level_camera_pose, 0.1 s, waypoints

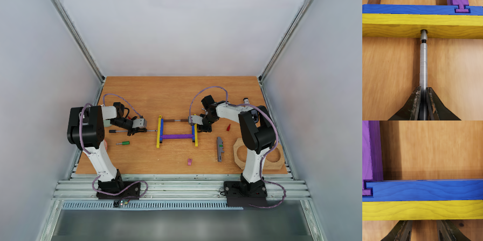R 104 842 435, -38 93 0, 1 1 100, 25. L -212 839 425, 71 70 2, 2 0 -100, 7. Camera 858, 0 86 51, 100 0 0
R526711359462593500501501600025 L447710356571570502502500400007

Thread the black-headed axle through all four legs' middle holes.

R526711359463593501501500600024 L448710356571570503503500400000
